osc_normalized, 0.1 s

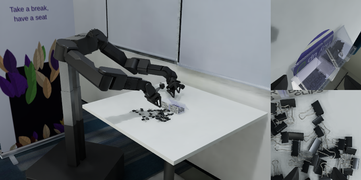R 550 -37 84, 41 33 -85, 73 -68 8, 34. L 598 263 58, 40 -72 -56, 62 -24 75, 60. Camera 987 -1670 802, -32 88 -34, 94 34 0

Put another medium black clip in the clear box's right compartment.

[-0.049, -0.058, -0.005, -0.004, 0.018, -0.017, 0.30, 0.000, 0.000, 0.000, 0.000, 0.000, 0.000, -0.21]
